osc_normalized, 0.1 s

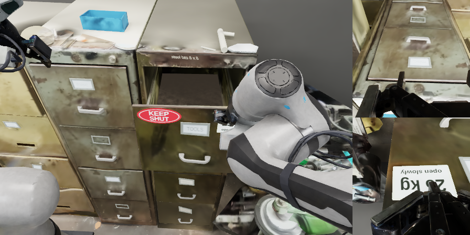R 316 -108 1354, 57 0 -82, 1 100 1, 0. L 350 448 1511, 49 -1 -87, -3 100 -3, 88. Camera -192 37 1828, 74 3 -67, 4 -100 0

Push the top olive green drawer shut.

[0.146, 0.000, 0.001, -0.004, -0.067, 0.002, 1.00, 0.000, 0.000, 0.000, 0.000, 0.000, 0.000, -1.00]
